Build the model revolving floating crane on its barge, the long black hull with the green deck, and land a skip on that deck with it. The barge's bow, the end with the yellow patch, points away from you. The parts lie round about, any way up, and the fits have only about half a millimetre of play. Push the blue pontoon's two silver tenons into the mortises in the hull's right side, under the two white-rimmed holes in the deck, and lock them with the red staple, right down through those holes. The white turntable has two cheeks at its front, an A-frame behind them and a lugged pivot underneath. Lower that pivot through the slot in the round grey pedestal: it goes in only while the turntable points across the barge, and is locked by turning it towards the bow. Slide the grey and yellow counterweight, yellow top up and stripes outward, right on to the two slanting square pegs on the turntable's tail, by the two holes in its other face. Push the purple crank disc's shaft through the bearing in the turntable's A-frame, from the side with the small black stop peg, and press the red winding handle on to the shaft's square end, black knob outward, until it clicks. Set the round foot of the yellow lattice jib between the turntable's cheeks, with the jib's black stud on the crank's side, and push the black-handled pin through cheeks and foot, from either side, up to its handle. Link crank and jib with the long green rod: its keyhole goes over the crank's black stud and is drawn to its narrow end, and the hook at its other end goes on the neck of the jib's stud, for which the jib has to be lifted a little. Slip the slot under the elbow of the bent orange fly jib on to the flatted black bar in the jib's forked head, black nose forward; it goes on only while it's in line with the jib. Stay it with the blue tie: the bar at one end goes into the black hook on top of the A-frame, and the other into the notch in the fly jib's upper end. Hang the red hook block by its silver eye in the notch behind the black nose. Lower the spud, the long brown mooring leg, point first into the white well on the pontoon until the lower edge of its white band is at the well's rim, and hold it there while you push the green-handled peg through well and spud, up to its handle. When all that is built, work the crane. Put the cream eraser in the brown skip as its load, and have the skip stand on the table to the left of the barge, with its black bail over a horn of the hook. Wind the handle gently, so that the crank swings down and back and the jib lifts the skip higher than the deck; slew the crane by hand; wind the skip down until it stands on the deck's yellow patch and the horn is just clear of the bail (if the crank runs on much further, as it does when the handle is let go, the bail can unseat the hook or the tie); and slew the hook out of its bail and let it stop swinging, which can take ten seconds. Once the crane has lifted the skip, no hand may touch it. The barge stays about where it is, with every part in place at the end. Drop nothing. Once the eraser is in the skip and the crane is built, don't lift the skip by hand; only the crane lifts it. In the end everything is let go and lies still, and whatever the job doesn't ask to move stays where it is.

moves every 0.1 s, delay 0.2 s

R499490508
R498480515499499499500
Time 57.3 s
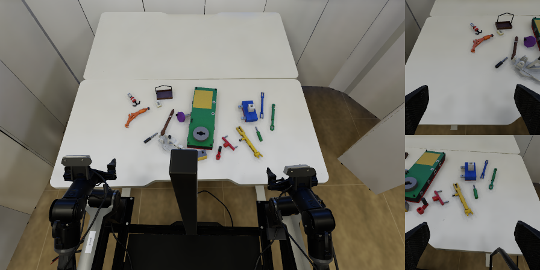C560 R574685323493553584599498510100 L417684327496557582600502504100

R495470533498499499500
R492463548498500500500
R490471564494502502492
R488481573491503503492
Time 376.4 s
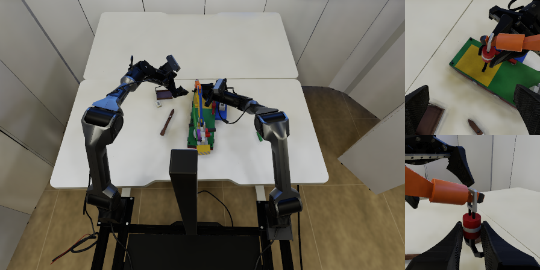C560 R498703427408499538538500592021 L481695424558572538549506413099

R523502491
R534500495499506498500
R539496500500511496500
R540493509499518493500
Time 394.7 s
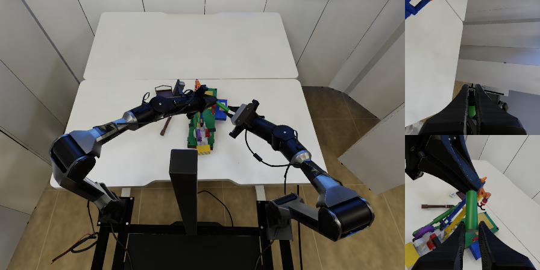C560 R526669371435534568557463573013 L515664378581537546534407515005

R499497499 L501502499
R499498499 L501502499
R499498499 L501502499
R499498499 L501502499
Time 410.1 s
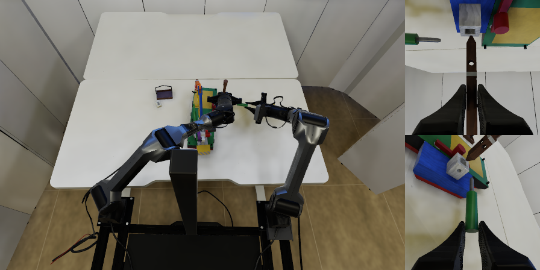C560 R557725420425539554512428569013 L529707420505552585400500506011

L502510499
L502509499
L501509498
L501509498
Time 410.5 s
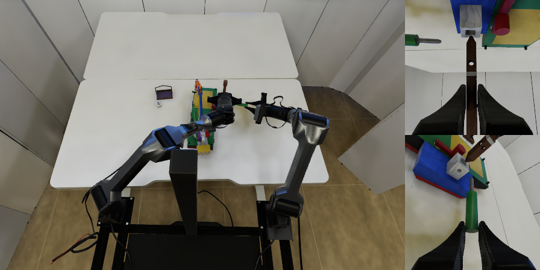C560 R557725420425539554512428568013 L529708420505552585400501506011

L501509498
L502508499
L502507499
L502506499
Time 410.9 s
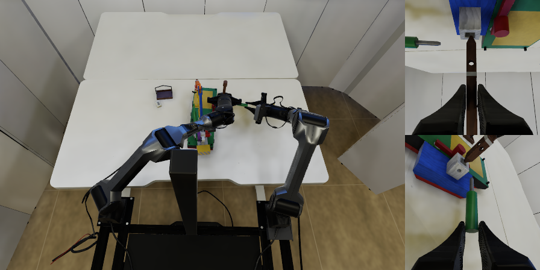C560 R557725420425539554512428569013 L529708420505552585400500506011

L502504499
hold
hold
hold
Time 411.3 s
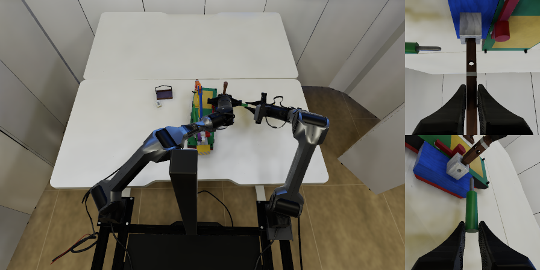C560 R557725420425539554512428569013 L529710420505552585400500506011

hold
L500500500
L500502499
L500502499
L500504500
L500504500
L499504500
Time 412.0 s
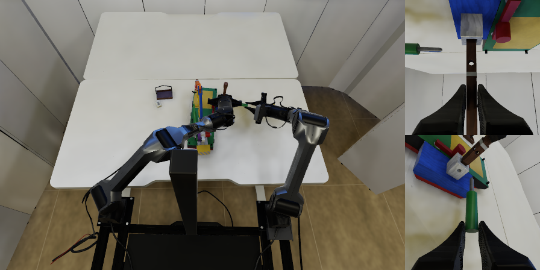C560 R557725420425539554512428569013 L529710420505552586400500506011

L499504500
L499504500
L499504500
L499504500
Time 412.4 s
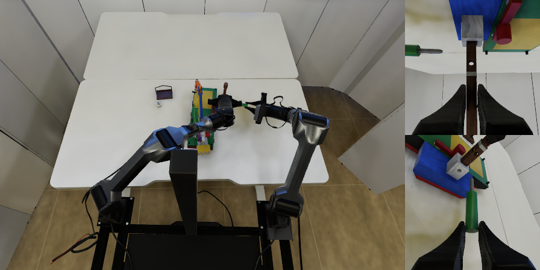C560 R557725420425539554512428569013 L529711420505551586400500506011

L499504500
L499504500
L499504500
L499503500
L499503500
L499503500
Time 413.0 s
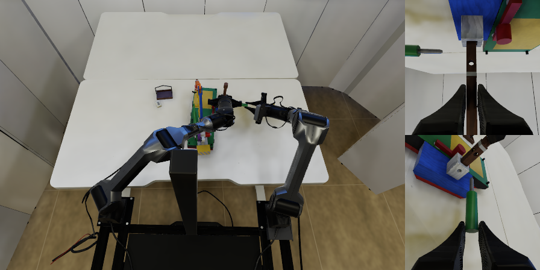C560 R557725420425539554512428569013 L529711420505551586400500506011

L499502500
hold
hold
L499498501
L499498501
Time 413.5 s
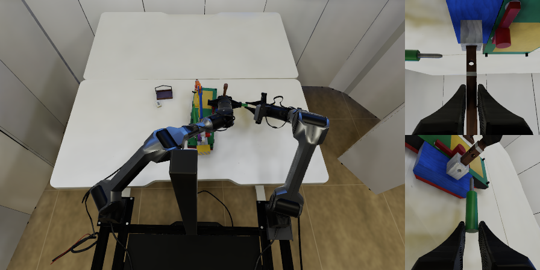C560 R557725420425539554512428569013 L529712420505552585400499507011

L499498501
L499498501
L499498501
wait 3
L500501500500500500509
L500504500
L500506500
L500507500
L500506500
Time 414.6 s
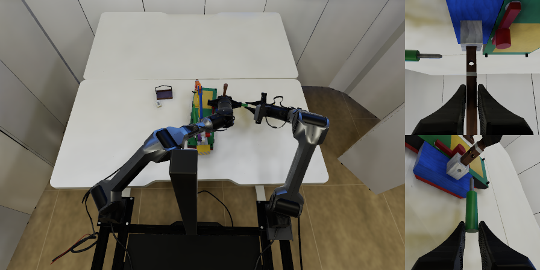C560 R557725420425539554512428569013 L529713420505552585400500506012

L500504500
L500504500
L500503500
L500503500
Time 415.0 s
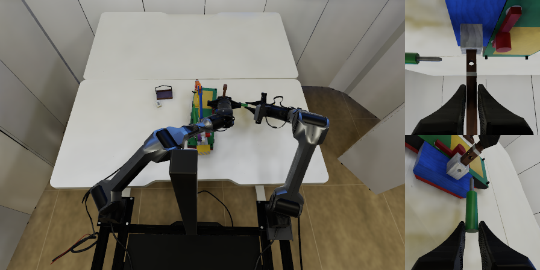C560 R557725420425539554512428569013 L529714420505552585400500506012

L500502500
hold
hold
L501502500
L501504499
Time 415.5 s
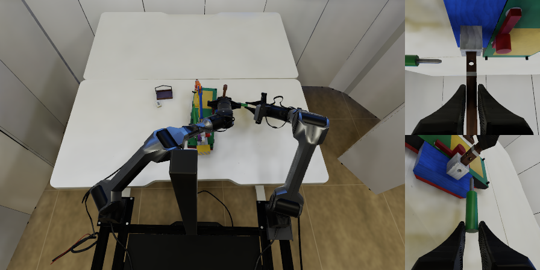C560 R557725420425539554512428569013 L529714420505552585400500506012

L501505499
L502505498
L502504499
L502502499
L501501498
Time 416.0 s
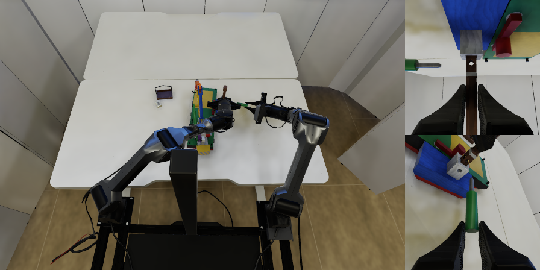C560 R557725420425539554512428569013 L529716420505552585400500506012

L501498499
L501498499
L502498498
L501498499
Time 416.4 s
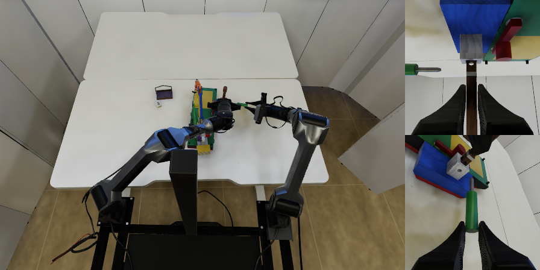C560 R557725420425539554511428569013 L529717420505552585400499506012

L501498499
L502498499
L501498499
L502498499
L502498499
L501498499
L502498499
L502499499
L501498499
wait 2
L501501500
L500503500
L500505500
L500507500
L500506500
L500506500
L500506500
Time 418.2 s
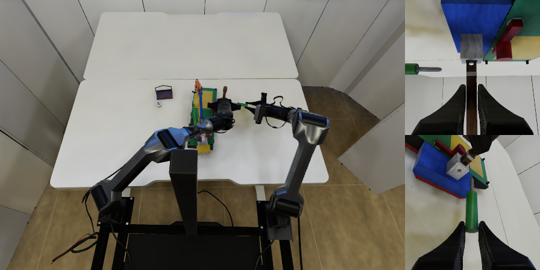C560 R557725420425539554511428569013 L529717420505552585400500506012

L500506500
L500506500
L500506500
L500506500
L500505500
L500505500
L500505500
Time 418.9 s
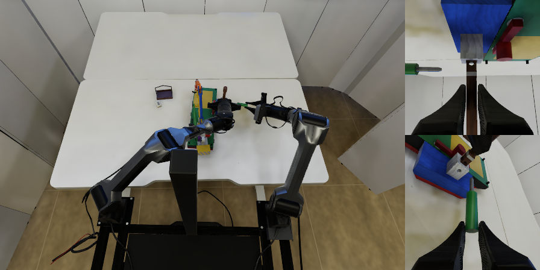C560 R557725420425539554511428569013 L529717420505551586400500506012

L500503500
hold
hold
L499502501
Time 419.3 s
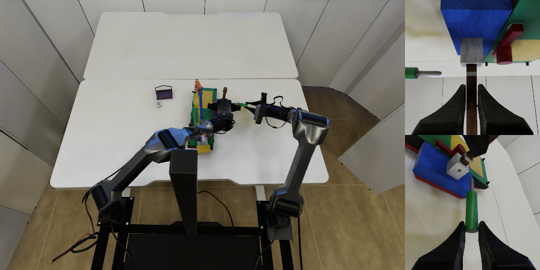C560 R557725420425539554511428569013 L529718420505552586400499506012

L498504502
L498505501
L498506501
L498504501
L498502501
L498501501
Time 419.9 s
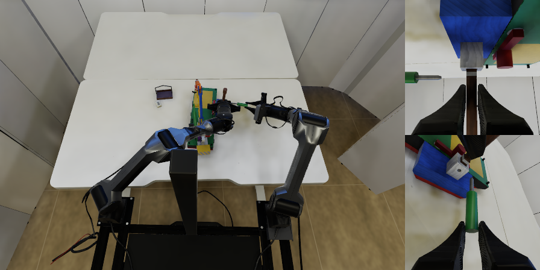C560 R557725420425539554511428569013 L529720420506552585400500507012

L498501501
L498501501
L498501501
L498500501
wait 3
R496505500500498500490
R492508499500496500490
R490510499500495499490
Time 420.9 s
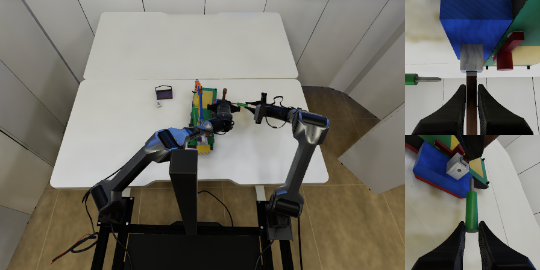C560 R557725420425539554511428569013 L529720420506552585400500507012

R490509498500495499490
R489507498501495499490
R489506498501495500490
R490503499501496500490
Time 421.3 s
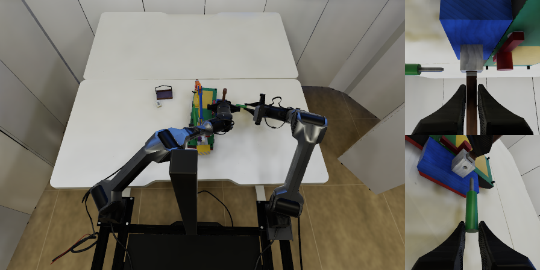C560 R556729421424540551509429569013 L529720420506552585400500507012

R490501499501497500490
R490500499
R490499499
R492499499
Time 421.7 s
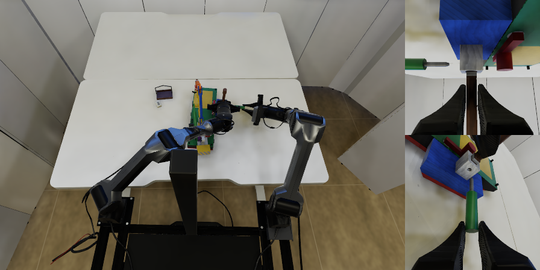C560 R554730420423540549508429570013 L529720420506552585400500507012

R495499500
R496499500
R497499500
R497499500
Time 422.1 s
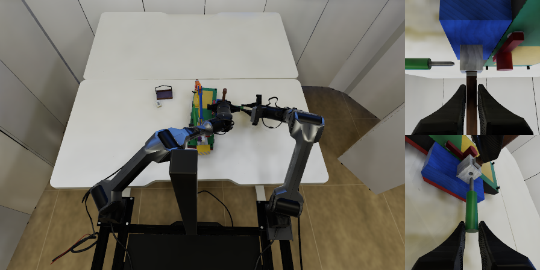C560 R553730420422540548507429570013 L529720420506552585400500507012

R497500500
R497500500
R498500500
hold
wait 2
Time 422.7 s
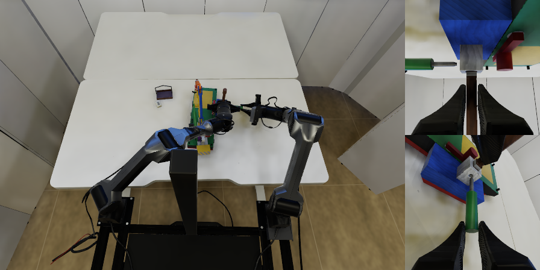C560 R552730420422540548506428569013 L529720420506552585400500507012

hold
R499500500
R498500500
R497500500
R497500499
hold
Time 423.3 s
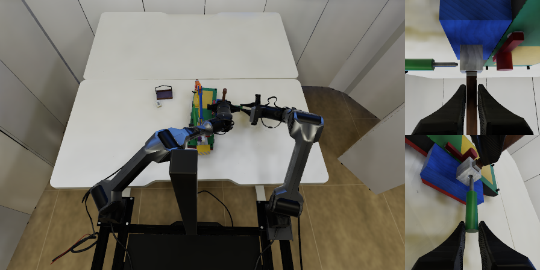C560 R551730420422539548506428569013 L529720420506552585400500507012

hold
hold
hold
R500500501
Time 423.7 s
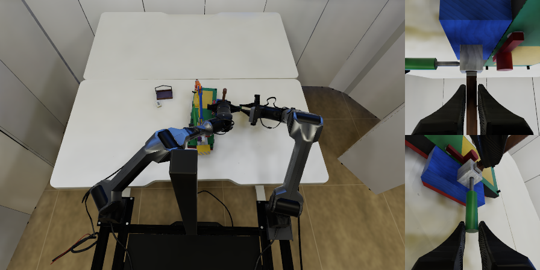C560 R551730420421539548506428569013 L529720420506552585400500507012

R498499501
R498499501
hold
hold
hold
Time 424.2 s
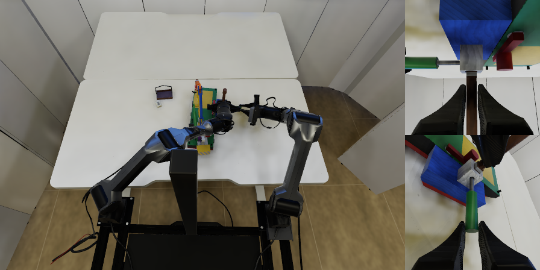C560 R550730420422540548506428570013 L529720420506552585400500507012

hold
R499499501
R498499501
R498499500
R498499500
R499499500
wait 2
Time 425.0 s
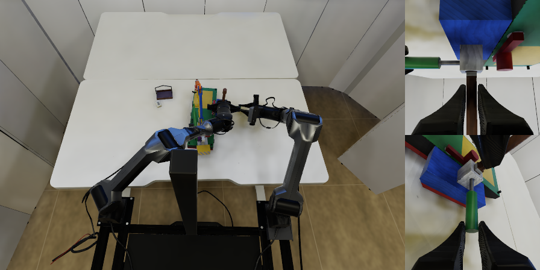C560 R550730420422540548507429570013 L529720420506552585400500507012

hold
R498499500
R497499501
R496499501
R495499501
R494499501
R493499501
R494499500
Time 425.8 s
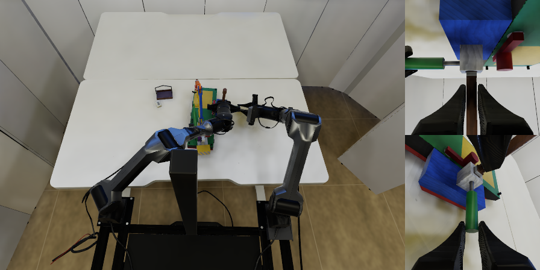C560 R548730420422540548506428570013 L529720420506552585400500507012

R493499500
R492499501
R493499501
R496499500
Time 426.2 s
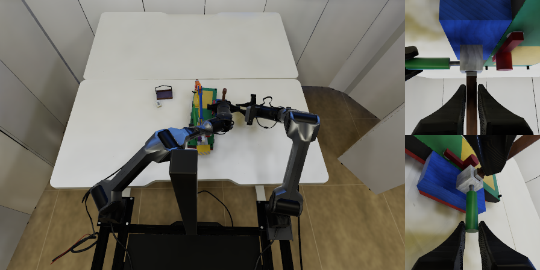C560 R546730421422540548506428570013 L529720420506552585400500507012

hold
hold
hold
R497499500
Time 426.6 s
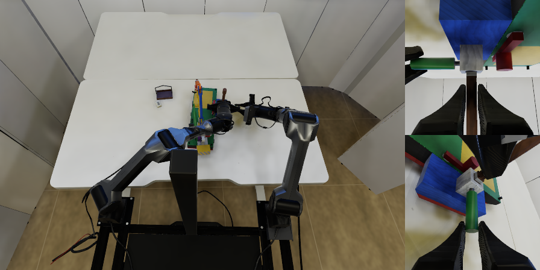C560 R545730421422540548506428570013 L529720420506552585400500507012

R495499501
R494499501
R493499501
R495499501
R498499500
hold
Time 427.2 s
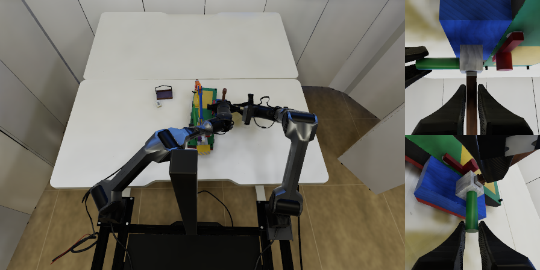C560 R543730421422540548506428570013 L529720420506552585400500507012

hold
R500500500500500500514 L500500500500500500514
R500500500500500500512 L500500500500500500512
R505498497500500500509 L500498494500500500506
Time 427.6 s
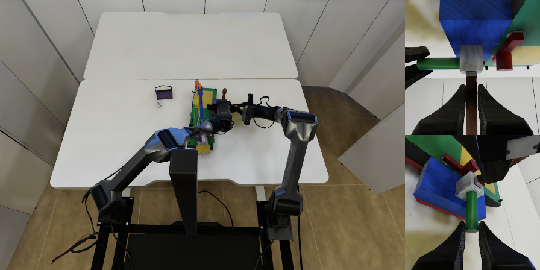C560 R543730421422540548506428569014 L529720420506552585400500507014

R510496495 L500495490
R511496494 L501494488
R512496494 L503489488
R510497493 L503488489
